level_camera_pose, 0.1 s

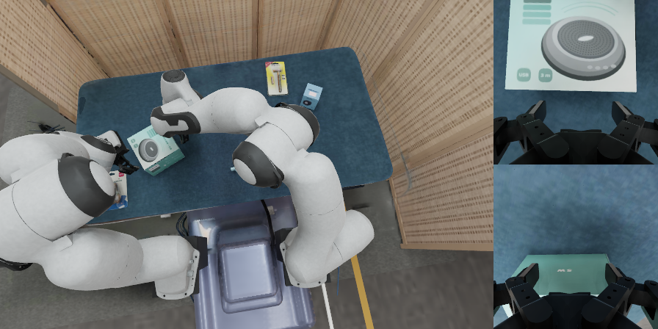R -296 988 445, -20 97 -17, 56 -3 -83, 85. L -475 984 329, 25 96 16, 56 0 -83, 85. Camera 1074, 0 95 30, 100 1 0
R426747361480597483556497417085 L381746332525596516556500417085

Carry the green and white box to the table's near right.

R423754362479597485555500417085 L381754335522596514555500416085
